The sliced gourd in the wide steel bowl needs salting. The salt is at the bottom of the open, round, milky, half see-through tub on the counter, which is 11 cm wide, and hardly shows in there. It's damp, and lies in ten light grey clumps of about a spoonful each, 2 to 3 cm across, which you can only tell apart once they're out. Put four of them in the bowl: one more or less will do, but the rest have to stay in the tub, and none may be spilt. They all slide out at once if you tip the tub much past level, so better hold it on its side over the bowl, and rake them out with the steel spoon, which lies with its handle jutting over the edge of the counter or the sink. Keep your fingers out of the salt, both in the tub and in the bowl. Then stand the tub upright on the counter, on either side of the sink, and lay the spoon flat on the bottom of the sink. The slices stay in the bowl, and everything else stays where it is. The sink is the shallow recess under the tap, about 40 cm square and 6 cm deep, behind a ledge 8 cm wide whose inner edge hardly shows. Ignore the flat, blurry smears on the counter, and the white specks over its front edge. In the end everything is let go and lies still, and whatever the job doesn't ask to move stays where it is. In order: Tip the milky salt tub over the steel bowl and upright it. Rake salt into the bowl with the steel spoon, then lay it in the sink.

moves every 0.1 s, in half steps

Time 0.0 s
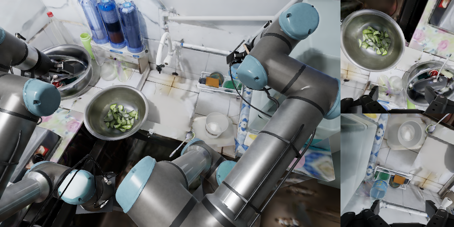C559 R573625384499587550400503492087 L399630371497589545400499495087

R499506496502506499494 L511508494499494498494
R498512494502510499494 L520516491500488494494
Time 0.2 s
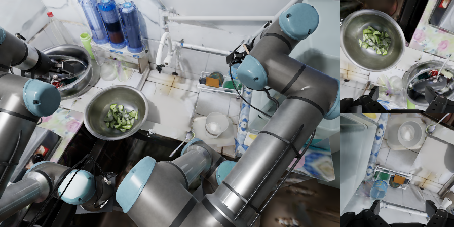C559 R573625384499587550400503493087 L399630371497589545400499494087

R495526485506526498488 L550538478498474486488
R491538478507538496488 L575558466498460480488
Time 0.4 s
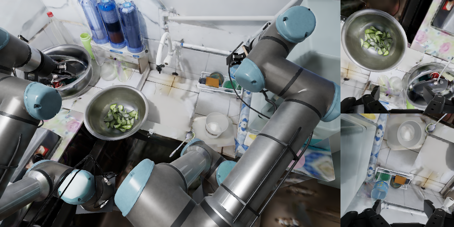C559 R572626383501586550400503497081 L401632370497589545401502490082

R487554466511554494487 L606582450497444471487
R485566461515566493488 L630600440497430465489
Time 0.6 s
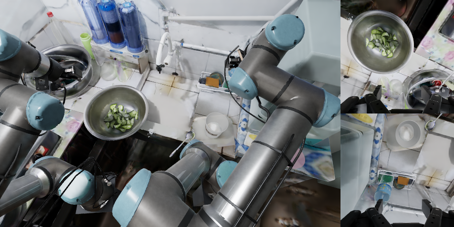C559 R572629381507586551400504507075 L407636367497590544402507479076

R484576455517572493487 L644612432498420461487
R482580451518578492488 L653618427499416456488
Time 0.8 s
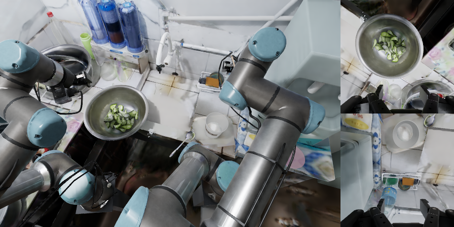C559 R571634379517584552403506522069 L416643363498590543407514465071

R482582449518578492488 L659624425498412454487
R481582447518580492488 L666628421500408452488
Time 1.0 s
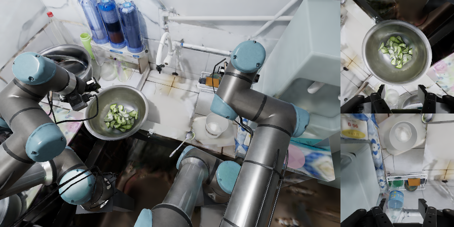C559 R570639376527582551408506538064 L424649359498591542415521451065

R481582447518580492488 L673634416499404450486
R483582447518578492489 L680640412501400449488
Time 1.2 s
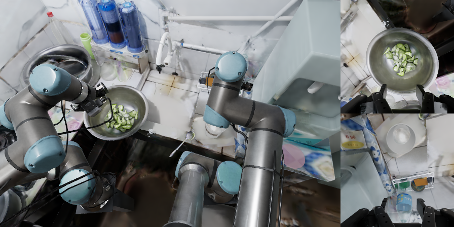C559 R569644372536580548416506553058 L432655356499591542426527439059

R481582447518578492487 L687646408500394448486
R481582447518576492488 L696652403502390445488
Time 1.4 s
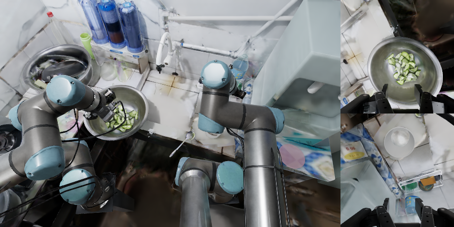C559 R568650369545578544426505567053 L440661352500591541438532428052

R481582447518576492487 L703656398501386443487
R481584445518576490488 L708662395502382439489
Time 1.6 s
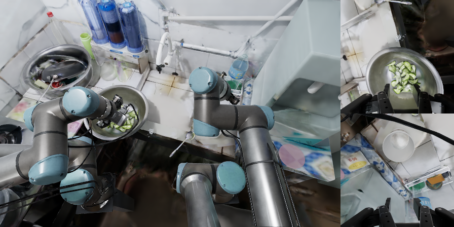C559 R567655366553576539438504578046 L448667348500591541453537419047

R481584445518574490491 L713666391503380436490
R481584445518574490492 L718670387503378436492
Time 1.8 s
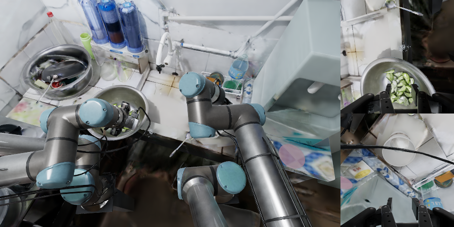C559 R565660362560574532451502587040 L458674344501591541472540413041

R481584445516572491500 L720672385502376434500
R479584446516572491500 L719674383502376434500
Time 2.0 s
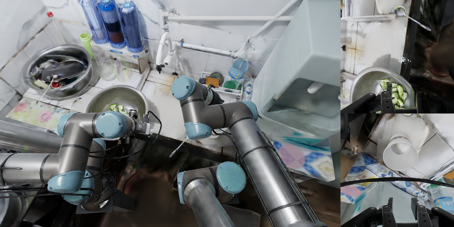C559 R564665359565572525465499594038 L468682339502591542493542410038

R479584446516570491500 L717674383504376432500
R479584446516570491500 L713672385504378434500
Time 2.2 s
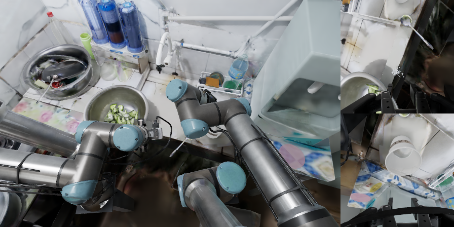C559 R563671356570570517480497598038 L479690334503590543517542411037

R480578450514566491500 L697660392504388438500
R481572454515562493500 L681648401503398442500
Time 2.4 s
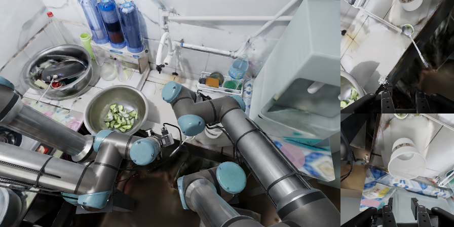C559 R562676353573568508494494600038 L491699328504589545542539418037

R486556462511548494500 L642622420502418453500
R488544470509538495500 L607592439501438464500
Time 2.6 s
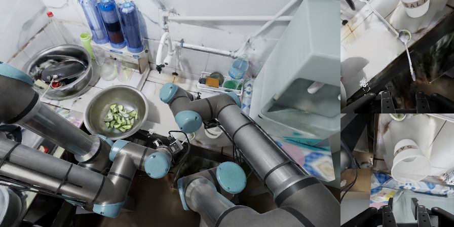C559 R561680350574567502505492600038 L501707323505589546561534428037

R491528480505524496500 L566560463501462477500
R494516489504514499500 L539534477500478487500
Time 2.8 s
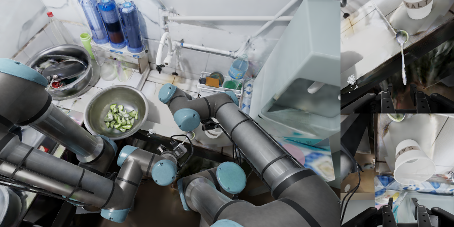C559 R560682349575567498511490599038 L505711320506588547569530434037

R496508495502508499500 L522516489500488494500
R497504499 L511506494501494497500
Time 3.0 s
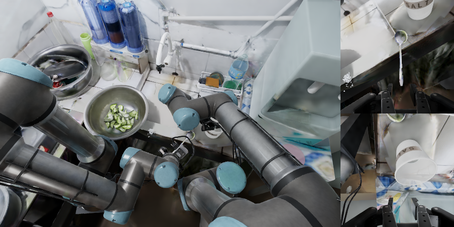C559 R560682348575566497513490599038 L507713319506588547571529436037

L506502498
L504500499
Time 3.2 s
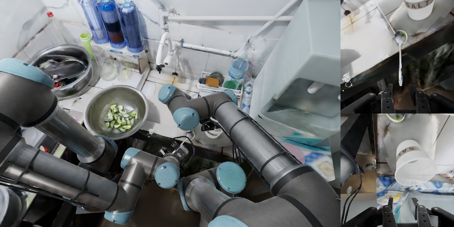C559 R560682348575566497513490599038 L507713319505588547572529437037

hold
hold
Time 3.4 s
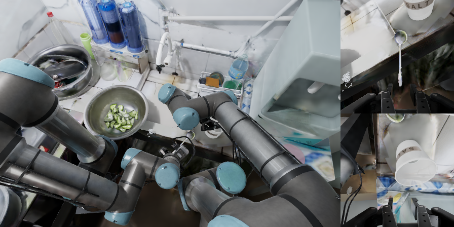C559 R560682348575566497514490599038 L507713319506588547572529437037

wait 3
R504512499 L500512506497502499500
R510526499 L502524512497502497500
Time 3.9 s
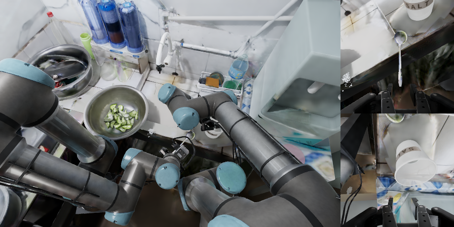C559 R560683348575567497514490599038 L508713319506588547572529437037

R520558498 L503556529494500494500
R530586497 L503584543491500492500
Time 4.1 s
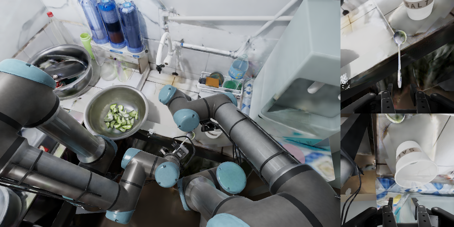C559 R561685348575567497513490599038 L508716320507588547572528437037

R534602496 L504598551491500490500
R534610496 L505604555491500492500
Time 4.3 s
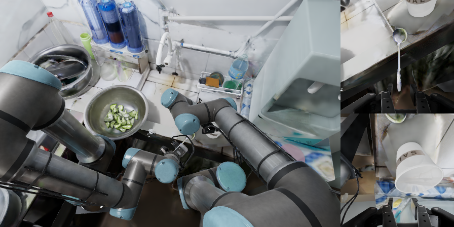C559 R563691348574567497513490599038 L508721323509589545573525436037

R526600496 L504596551494500494500
R520588496 L504586545
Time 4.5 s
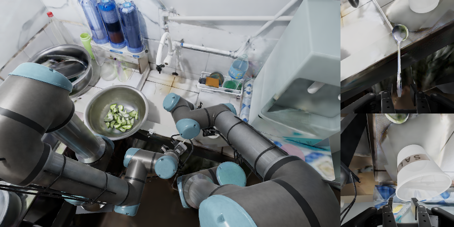C559 R564698348574567497513490599038 L509727326510589544573523436037

R511568496 L503566535
R507552496 L501552525
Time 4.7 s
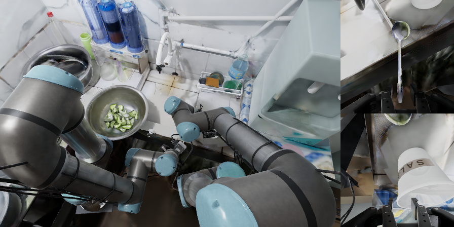C559 R565702348575567497513490599038 L509732329511590543573522436037

R505534496500500500461 L499534517500500500462
R504520499500500500461 L499520509500500500462
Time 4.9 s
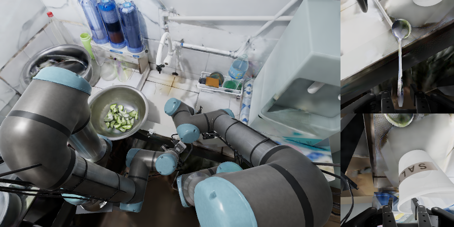C559 R565704348574567497513489599038 L510734330511590543573522436037

R504510499500500500461 L497512505500500500462
R504506499 L497506503
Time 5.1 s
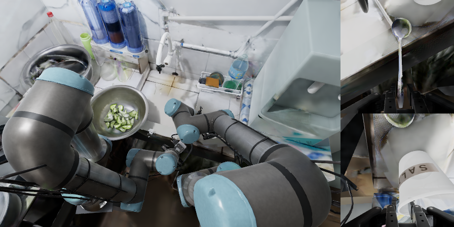C559 R565705348574567497513489599018 L510735330511590543573522436019

R501504497500500500474 L497504503500498500475
R501502497500500500488 L496502501500498500487
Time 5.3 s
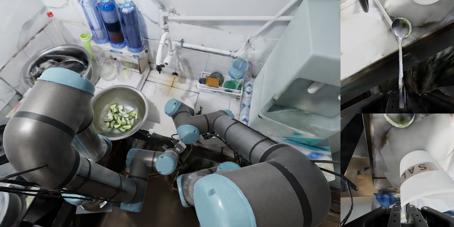C559 R565705348574567497513489599009 L510735330511590543573522436012

R501502497500500500490 L496502501500498500487
R501502497500500500490 L498502501500500500487
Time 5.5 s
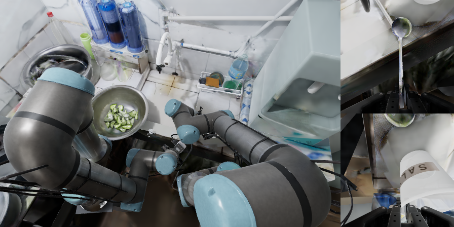C559 R566705348574567497513489599009 L509735330511590543574522436012

R501500497498500501490
hold
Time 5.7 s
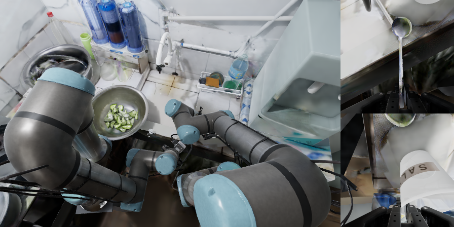C559 R566705348574567497513489599009 L509735330511590543574522436012

hold
hold
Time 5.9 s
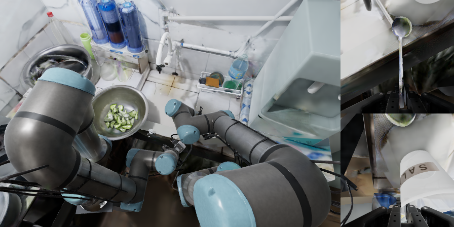C559 R566705348574567497513490599009 L509735330511590543573522436012

R500496500 L500494500
R498490501 L500490500
R490478501501506502490 L497476499498498501490
